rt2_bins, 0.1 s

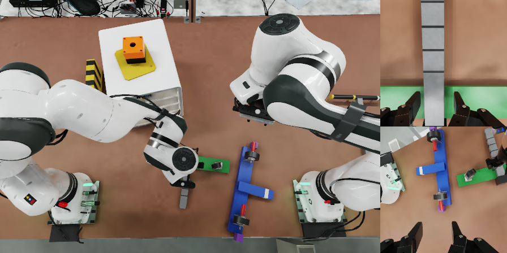R 179 -194 368, -16 -13 -98, 33 93 -18, 47. L 101 37 40, 15 0 -99, 13 99 2, 53. Camera -98 20 1039, 36 0 -93, -1 -100 -1

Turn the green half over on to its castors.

0 128 128 128 128 128 128 118 128 128 128 128 128 128 222
